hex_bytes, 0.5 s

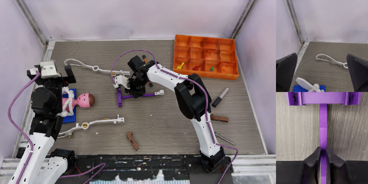R -32 934 508, -48 88 -5, -12 0 99, 11. L -326 634 474, -16 -14 98, 98 8 17, 89. Camera 962, -1 87 49, 100 2 0

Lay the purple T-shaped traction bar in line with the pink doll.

7FD7F48057FA7FE7F8FFF800800800800800800000
